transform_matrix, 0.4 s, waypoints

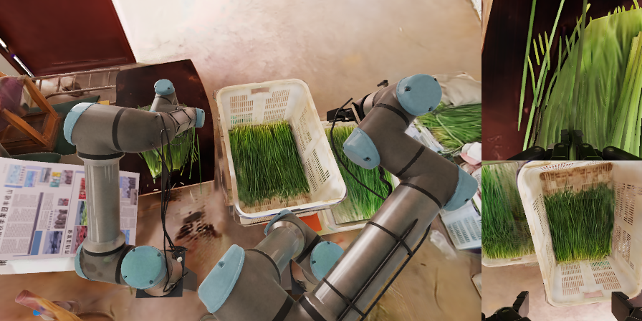R 377 -326 606, 47 3 -88, -1 100 3, 88. L 684 288 111, 1 0 -100, -24 97 0, 8. Camera -97 8 1248, 47 -3 -88, -2 -100 2
right matrix: -0.881 -0.011 0.473 0.377 0.005 0.999 0.033 -0.326 -0.473 0.031 -0.880 0.606; gripper: 0.088
left matrix: -0.971 -0.239 0.007 0.684 -0.239 0.971 0.003 0.288 -0.007 0.001 -1.000 0.111; gripper: 0.008

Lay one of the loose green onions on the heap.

left matrix: -0.960 -0.280 0.006 0.742 -0.280 0.960 0.003 0.439 -0.007 0.001 -1.000 0.100
